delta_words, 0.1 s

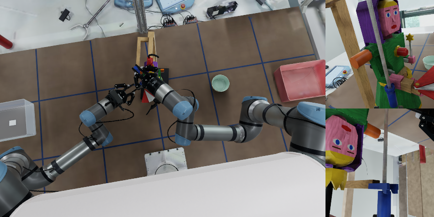R -127 864 343, -68 26 69, -71 0 -70, 18. L -170 1072 315, 67 39 63, 61 20 -77, 28. Camera 1347, -1 98 18, 100 1 0

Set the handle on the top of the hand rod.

R down 4 tipaway 0 close 18 L right 0 close 1
